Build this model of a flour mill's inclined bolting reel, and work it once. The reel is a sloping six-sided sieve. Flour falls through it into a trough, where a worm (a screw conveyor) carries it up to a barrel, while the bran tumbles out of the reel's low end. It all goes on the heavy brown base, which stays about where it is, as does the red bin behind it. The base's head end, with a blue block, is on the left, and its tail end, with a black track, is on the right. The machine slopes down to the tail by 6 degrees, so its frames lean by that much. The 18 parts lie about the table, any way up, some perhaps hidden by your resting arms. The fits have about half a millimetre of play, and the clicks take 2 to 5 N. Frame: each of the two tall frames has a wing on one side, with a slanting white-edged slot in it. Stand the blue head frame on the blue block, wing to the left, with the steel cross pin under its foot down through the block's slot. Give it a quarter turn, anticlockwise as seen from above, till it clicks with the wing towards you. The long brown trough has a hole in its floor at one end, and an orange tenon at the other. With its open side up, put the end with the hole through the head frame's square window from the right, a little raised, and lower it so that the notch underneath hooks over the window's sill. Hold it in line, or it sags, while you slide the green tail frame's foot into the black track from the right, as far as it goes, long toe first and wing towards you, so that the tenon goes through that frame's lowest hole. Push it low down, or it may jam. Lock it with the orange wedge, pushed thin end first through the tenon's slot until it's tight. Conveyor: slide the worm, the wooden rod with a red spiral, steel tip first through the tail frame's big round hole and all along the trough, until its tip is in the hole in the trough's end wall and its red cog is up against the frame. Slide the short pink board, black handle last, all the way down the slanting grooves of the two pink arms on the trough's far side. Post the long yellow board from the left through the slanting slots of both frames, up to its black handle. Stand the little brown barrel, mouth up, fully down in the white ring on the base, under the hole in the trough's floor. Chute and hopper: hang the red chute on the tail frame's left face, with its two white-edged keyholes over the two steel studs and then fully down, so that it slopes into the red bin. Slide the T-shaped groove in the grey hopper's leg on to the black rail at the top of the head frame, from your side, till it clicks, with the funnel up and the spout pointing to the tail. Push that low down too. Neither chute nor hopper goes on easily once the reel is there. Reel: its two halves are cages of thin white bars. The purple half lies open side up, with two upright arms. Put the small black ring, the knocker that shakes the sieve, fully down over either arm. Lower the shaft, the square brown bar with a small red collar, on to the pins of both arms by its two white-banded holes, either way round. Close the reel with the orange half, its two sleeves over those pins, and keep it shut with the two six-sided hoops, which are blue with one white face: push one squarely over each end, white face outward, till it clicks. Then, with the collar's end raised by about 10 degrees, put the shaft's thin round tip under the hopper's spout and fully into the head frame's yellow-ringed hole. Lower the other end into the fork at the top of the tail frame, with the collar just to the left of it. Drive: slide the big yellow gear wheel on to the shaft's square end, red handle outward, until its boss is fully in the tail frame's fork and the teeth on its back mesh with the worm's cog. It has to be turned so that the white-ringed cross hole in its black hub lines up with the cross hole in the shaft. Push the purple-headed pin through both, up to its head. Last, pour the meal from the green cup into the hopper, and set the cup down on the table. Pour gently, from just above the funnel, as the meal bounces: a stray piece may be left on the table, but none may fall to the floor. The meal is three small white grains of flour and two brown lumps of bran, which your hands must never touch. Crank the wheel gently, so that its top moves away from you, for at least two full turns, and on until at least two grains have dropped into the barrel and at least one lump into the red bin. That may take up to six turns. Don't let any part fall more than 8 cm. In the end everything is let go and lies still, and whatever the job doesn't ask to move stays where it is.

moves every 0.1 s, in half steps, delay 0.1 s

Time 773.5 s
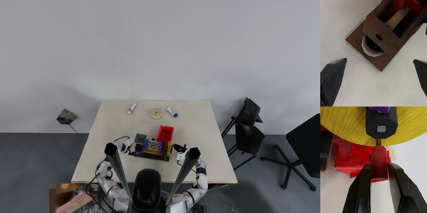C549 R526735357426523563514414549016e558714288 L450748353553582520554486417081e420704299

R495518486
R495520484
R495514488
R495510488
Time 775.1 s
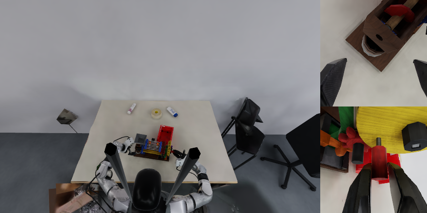C549 R524739348425525562513414550016e563713279 L450748353553582520554486417081e420704299

R495496488
R495494484
R497496490
R497494490
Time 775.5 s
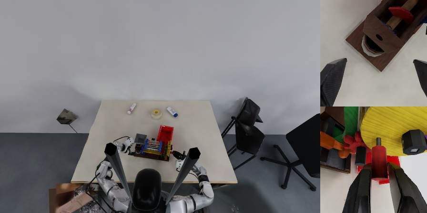C549 R524739346425525562513414550016e564712277 L450748353553582520554486417081e420704299

R497494490
R497492488
R498494492
R500492492
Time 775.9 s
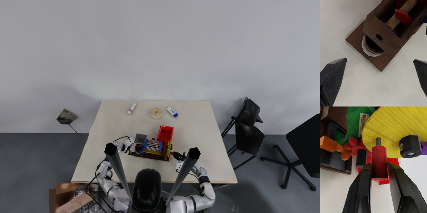C549 R524737344425525562513414550016e565711275 L450748353553582520554486417081e420704299

R499490490
R499486490
R500490494
R500496498
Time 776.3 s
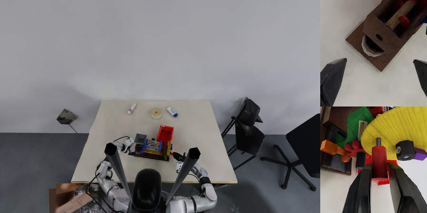C549 R524736342425525562512414550016e566709274 L450748353553582520554486417081e420704299

hold
hold
hold
hold
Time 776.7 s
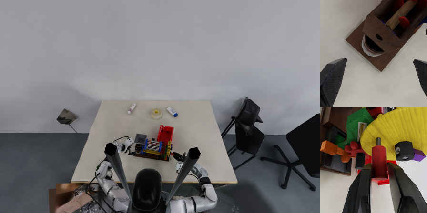C549 R524735342425525562512414550016e566709273 L450748353553582520554486417081e420704299

R500494498
R500488494
R502484494498500502490
R502488496
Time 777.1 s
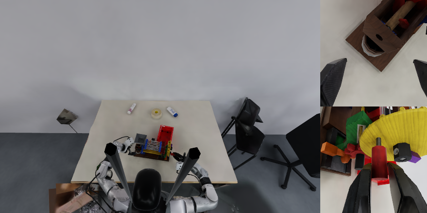C549 R524734341425525562513414550016e567707273 L450748353553582520554486417081e420704299

R502488498
R502486498
R502484498
R502488498
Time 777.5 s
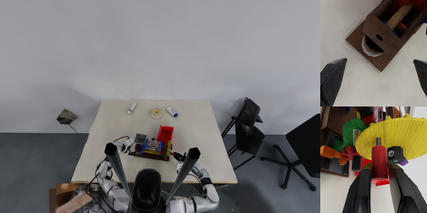C549 R524731341425524561514415550016e567706272 L450748353553582520554486417081e420704299

R502490500
R502488502
R504486502
R504488502
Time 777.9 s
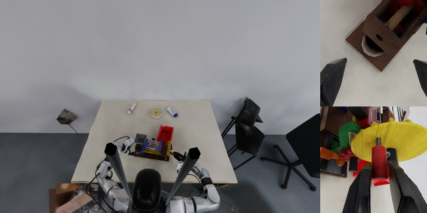C549 R524729340425525561514415551016e568704272 L450748353553582520554486417081e420704299

R504486506
R504484508
R504484508
R504488506
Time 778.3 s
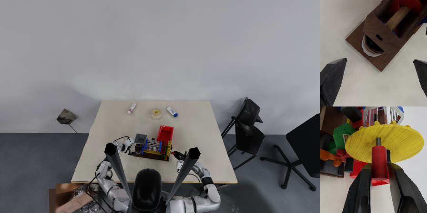C549 R524727341425524561514415551016e568703272 L450748353553582520554486417081e420704299

R504488508
R505488512
R505486512
R505488512
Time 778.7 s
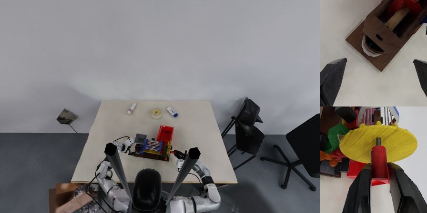C549 R525725342425525561514415551016e568702272 L450748353553582520554486417081e420704299

R505492512
R507490514
R507490516
R505494512
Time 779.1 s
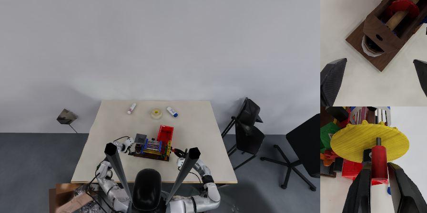C549 R525723344425525561513415551016e568702273 L450748353553582520554486417081e420704299

R505496514
R505494516
R505496518
R505498512
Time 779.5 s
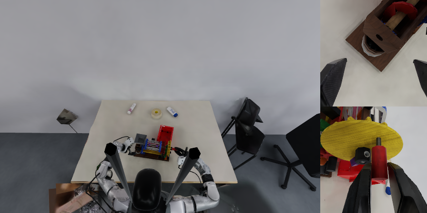C549 R526721346425525561513415550016e567703275 L450748353553582520554486417081e420704299

R505500514
R505500516
R505500520
R505502514
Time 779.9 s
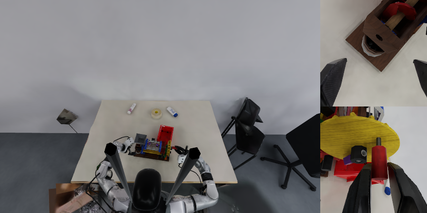C549 R526721349425524561513415550016e566704277 L450748353553582520554486417081e420704299

R505504514
R505504516
R505504520
R503504514
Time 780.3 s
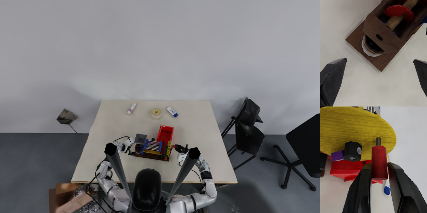C549 R526721351425524561514415551016e565705279 L450748353553582520554486417081e420704299

R503506514
R503508516
R503510518
R503508514
